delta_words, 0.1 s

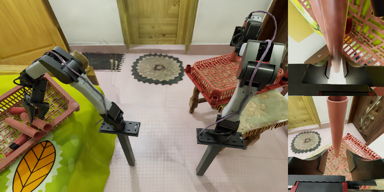R 514 468 820, 39 16 90, 92 0 -40, 59. L -564 593 425, -25 64 -73, 51 73 46, 33. Camera 720, -5 73 68, 100 7 0

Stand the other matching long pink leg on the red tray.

R left 29 up 43 near 19 tipaway 7 ccw 5 tipright 2 open 1 L right 34 up 36 away 18 tipaway 8 cw 3 tipleft 5 close 33
